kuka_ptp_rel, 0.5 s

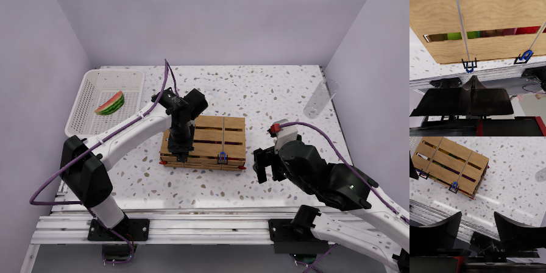R joints 53 42 52 -54 23 21, 163 -176 210, 72 29 -63, 38 -93 0, 86. L joints -42 99 87 -75 0 -35, 207 85 145, 5 -5 -100, -12 -99 4, 0. Camera -118 14 850, 50 0 -87, 0 -100 0

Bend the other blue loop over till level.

R: GRIP(87.0)
L: PTP_REL {A1 1.46, A2 2.10, A3 1.45, A4 0.75, A5 0.03, A6 1.58}
